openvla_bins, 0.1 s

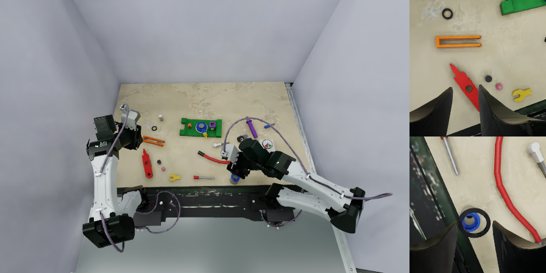R 131 140 855, -58 16 80, 34 -85 41, 43. L -295 13 851, 25 -26 93, 94 28 -17, 33. Camera 966, -1 -48 -88

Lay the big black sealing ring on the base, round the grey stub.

122 120 130 126 131 129 107 128 128 128 128 128 128 97
